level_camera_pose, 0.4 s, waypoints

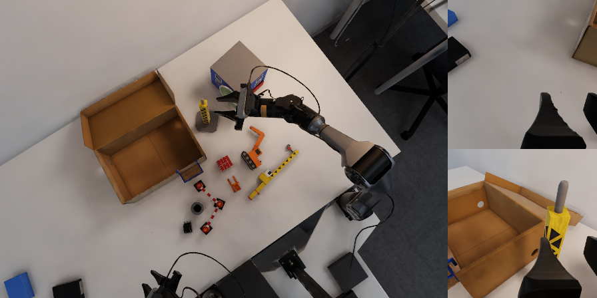R -13 867 277, -94 31 13, 14 1 99, 36. L -211 880 -240, -67 62 42, 54 2 84, 35. Camera 1088, 0 99 16, 100 0 0
R497717319406531513514501599036 L447720190433562542554502584035

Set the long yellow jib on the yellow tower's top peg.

R500717319408534521520493598041 L447720190433562542554502584036
